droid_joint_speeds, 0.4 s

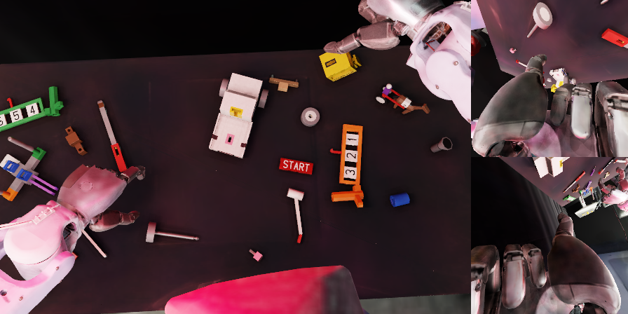R joints 117 -55 -29 86 -64 -4 2, 588 -186 320, 27 53 -80, -96 11 -26, 94, tips -65 -36 198, -66 -149 200, -28 -75 101, -8 -76 93, 11 -84 84. L joints 113 -81 -48 120 -101 -5 -5, 353 214 136, 2 -26 -97, 98 -19 7, 61, tips -55 61 198, -55 135 198, -28 79 96, -7 80 91, 12 87 82. Camera 240 24 946, 20 -2 -98, -11 -99 0

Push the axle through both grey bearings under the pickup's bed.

[0.00, 0.00, 0.00, 0.00, 0.00, 0.00, 0.00, 0.00, 0.000, 0.000, 0.000, 0.000, 0.000, 0.000, 0.000, 0.000, 0.000, 0.000, 0.000, 0.000, 0.000, 0.000, 0.000, -0.06, -0.05, -0.06, 0.06, -0.15, 0.00, -0.04, 0.38, 0.000, 0.000, 0.000, 0.000, 0.000, 0.000, 0.000, 0.000, 0.000, 0.000, 0.000, 0.000, 0.000, 0.000, 0.000]
